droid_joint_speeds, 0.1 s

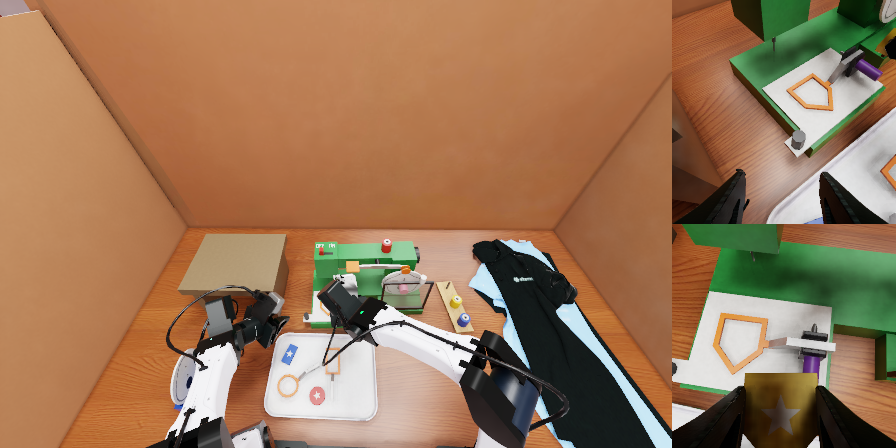R joints 52 106 77 -29 24 34, 339 61 140, 62 12 -77, 19 -98 0, 39. L joints 22 70 35 -20 45 45, 301 244 150, 65 -50 -57, -61 -79 0, 42. Camera -41 52 863, 70 5 -71, 3 -100 -3

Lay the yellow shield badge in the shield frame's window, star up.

[0.08, 0.28, 0.26, -0.04, 0.09, 0.18, 0.69, 0.00, 0.00, 0.00, 0.00, 0.00, 0.00, 0.54]
